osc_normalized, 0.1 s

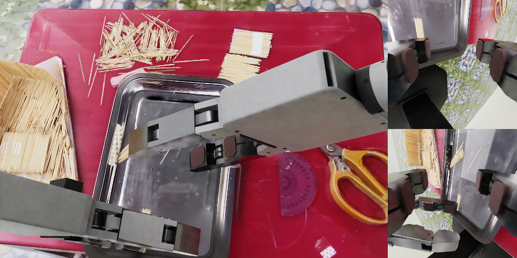R 540 -49 71, -6 76 -64, 5 -64 -77, 101. L 420 -46 50, -5 -65 -76, -5 -76 65, 102. Camera 375 -136 611, 35 9 -93, 7 -99 -7

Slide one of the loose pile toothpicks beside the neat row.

[0.053, 0.031, -0.002, 0.000, 0.000, 0.000, -1.00, 0.000, 0.000, 0.000, 0.000, 0.000, 0.000, -1.00]
